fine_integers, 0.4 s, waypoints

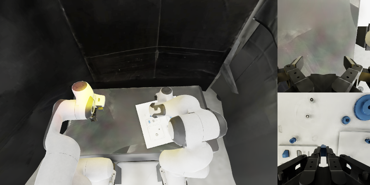R 414 -216 79, -1 0 -100, 22 -97 0, 11. L 331 248 311, 1 2 -100, -100 3 -1, 85. Camera -85 -27 1222, 52 -1 -85, -5 -100 -2
41438,-21577,7858,31179,3539,-180,1086,33066,24786,31138,-21770,22361,90,8492

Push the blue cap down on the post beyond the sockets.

37352,-16338,7797,31335,3072,-49,0,33063,24783,31136,-21770,22361,91,8490
